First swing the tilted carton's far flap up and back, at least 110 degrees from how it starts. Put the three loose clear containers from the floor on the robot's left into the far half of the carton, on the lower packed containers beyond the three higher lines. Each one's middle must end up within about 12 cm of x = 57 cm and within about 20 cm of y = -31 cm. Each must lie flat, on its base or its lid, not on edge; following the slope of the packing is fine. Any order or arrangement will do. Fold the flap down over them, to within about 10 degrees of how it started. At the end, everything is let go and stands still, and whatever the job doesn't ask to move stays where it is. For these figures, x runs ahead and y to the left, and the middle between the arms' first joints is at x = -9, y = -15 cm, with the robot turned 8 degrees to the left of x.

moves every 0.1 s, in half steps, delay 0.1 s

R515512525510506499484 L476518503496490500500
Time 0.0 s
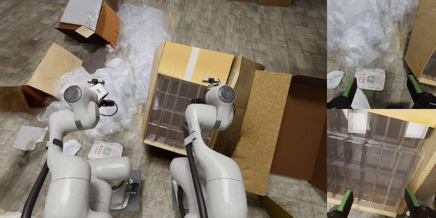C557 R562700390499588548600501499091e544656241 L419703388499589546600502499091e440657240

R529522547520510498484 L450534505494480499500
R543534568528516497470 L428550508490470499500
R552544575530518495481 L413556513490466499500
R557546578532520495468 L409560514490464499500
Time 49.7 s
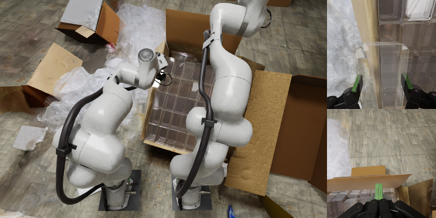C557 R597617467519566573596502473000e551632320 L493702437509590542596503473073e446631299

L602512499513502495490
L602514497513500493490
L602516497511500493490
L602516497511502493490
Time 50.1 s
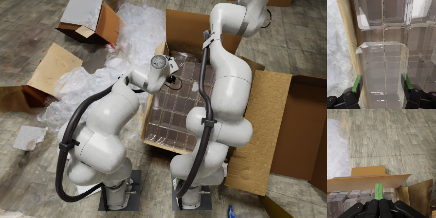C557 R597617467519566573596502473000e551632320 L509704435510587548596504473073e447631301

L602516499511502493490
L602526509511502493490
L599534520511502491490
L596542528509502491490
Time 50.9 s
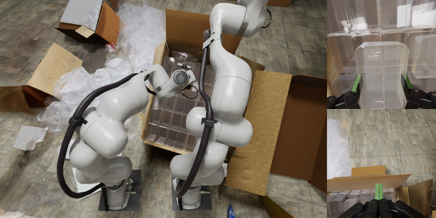C557 R597617467519566573596502473000e551632320 L530715435509582556596508474073e448632315

L545544543499504488490
L542534534499504488490
L537528528501504490490
L533522525501504490490
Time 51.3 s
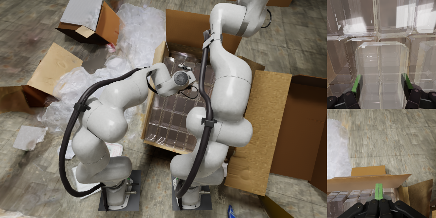C557 R597617467519566573596502473000e551632320 L534724442510582556596506474073e446636328

L528518519501504492490
L526516513499504492490
L525516511499504492490
L523516510501504492490
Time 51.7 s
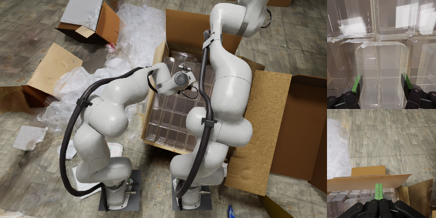C557 R597617467519566573596502473000e551632320 L535727444510583555596505474073e446637333

L523516508501504492490
L523510506501504492490
L523504506501504494490
L521500504501504494490
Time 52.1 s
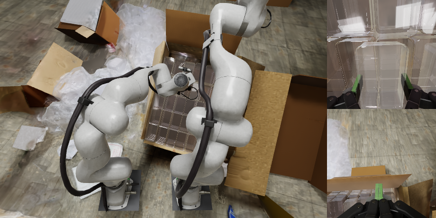C557 R597617467519566573596502473000e551632320 L535730444511583555596505474073e446638335

L521496504501504494490
L521496504501504494490
L519496504501504494490
L517498504501504494490
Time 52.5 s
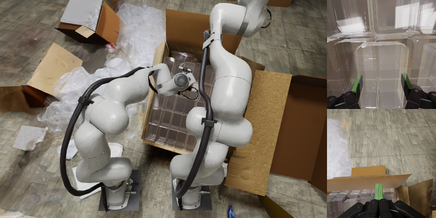C557 R597617467519566573596502473000e551632320 L536730444511582556596505474073e447638335

L512500503
L506502501
hold
hold
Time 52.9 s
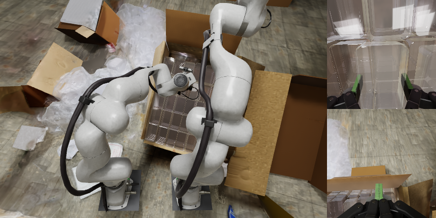C557 R597617467519566573596502473000e551632320 L537730445514582556596503472073e447639336

hold
hold
L498498500500500500518
L498498500500500500518
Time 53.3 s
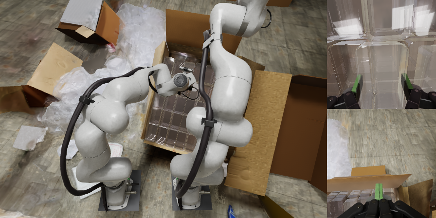C557 R597617467519566573596502473000e551632320 L538730445514582556596502472073e447639336

L498498500500500500518
L498498500500500500510
hold
hold
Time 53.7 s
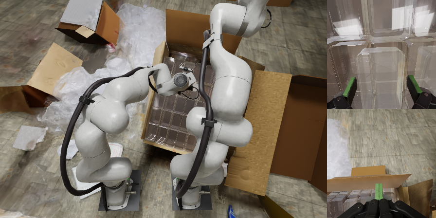C557 R597617467519566573596502473000e551632320 L538730445515582556596502472091e447639336

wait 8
L497488490
L494476481
L481436456
L466400431498500502500
L426388431497500506500
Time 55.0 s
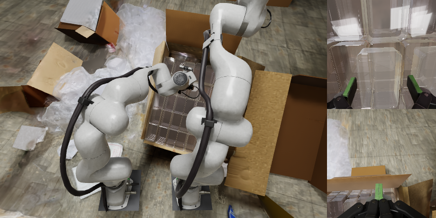C557 R597617467519566573596502473000e551632320 L538727444516582555596500472091e447638335

L387392440497500510500
L367426460498498514500
L362456475496498515500
L374480483491498513500
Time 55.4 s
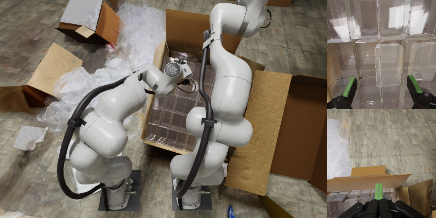C557 R597617467519566573596502473000e551632320 L530710439518583552596497471091e448632314

L384492488489500511500
L394494491487500509500
L402494490485502510500
L406490488485502508500
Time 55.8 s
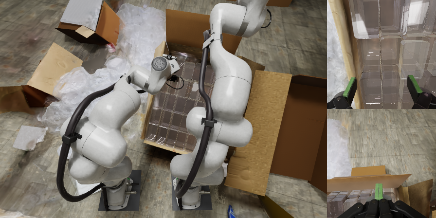C557 R597617467519566573596502473000e551632320 L509705441514585551596500473091e447631305

L410488488485502508500
L412488487485502506500
L412494485485502506500
L412498485484500504500
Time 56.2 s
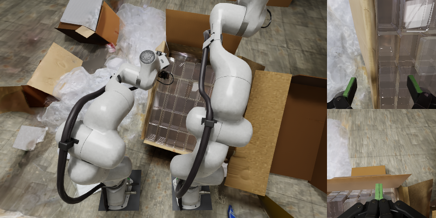C557 R597617467519566573596502473000e551632320 L494702443511587548597502474091e446631302

L414502485484500504500
L413512481484496504500
L413520479484494504500
L413528477484492504500
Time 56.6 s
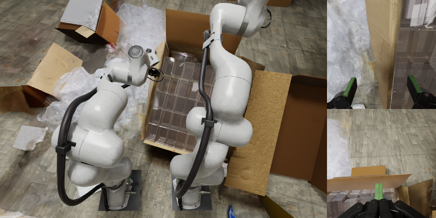C557 R597617467519566573596502473000e551632320 L480702444509589544597501477091e444630301

L413534473484492504500
L412538469484490502500
L412538467484490502500
L412538465484488502500
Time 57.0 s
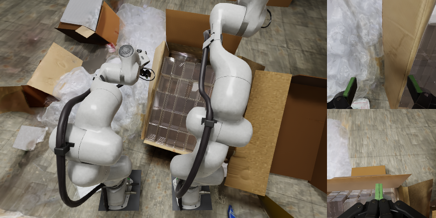C557 R597617467519566573596502473000e551632320 L466705444506591541599501483091e443630301

L414538463486488501500
L415538461486488501500
L415538459486488501500
L415538457486488501500
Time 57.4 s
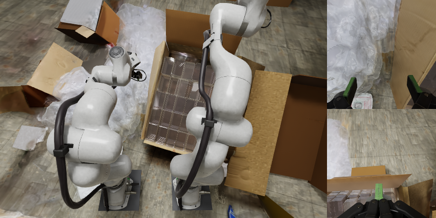C557 R597617467519566573596502473000e551632320 L451710443503592538600501491091e442630301

L415538457486488501500
L415538455486488501500
L414536453486488501500
L416536453484490502500
